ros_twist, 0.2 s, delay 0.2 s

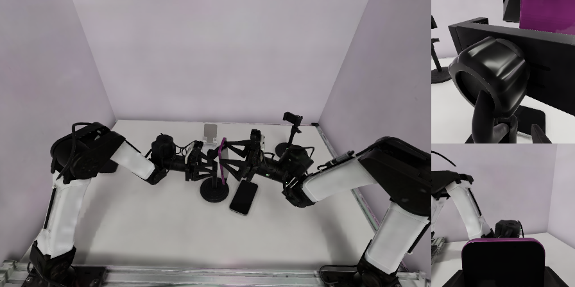R 269 -31 253, 25 95 20, 97 -26 1, 70. L 321 9 130, -10 -99 -6, -99 10 -1, 42. Camera -171 3 672, 75 0 -66, 1 -100 2

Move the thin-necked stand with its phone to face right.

right_twist: {linear: {x: 0.035, y: 0.043, z: -0.002}, angular: {x: 0.00, y: 0.01, z: -0.09}}
right_gripper: {position: 0.029}
left_twist: {linear: {x: 0.002, y: 0.000, z: -0.004}, angular: {x: -0.01, y: 0.00, z: 0.02}}
left_gripper: {position: 0.000}
